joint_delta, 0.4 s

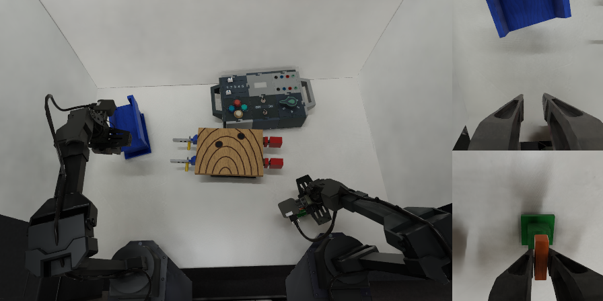R joints 19 -7 64 -3 32 -87, 174 -235 73, 0 0 -100, 94 33 0, 12. L joints 11 -1 21 -1 70 16, 329 363 216, 0 0 -100, -8 -100 0, 18. Camera -20 32 1017, 39 -1 -92, -4 -100 -1

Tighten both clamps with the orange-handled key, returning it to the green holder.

R503429473504595497488 L500500500500500500499
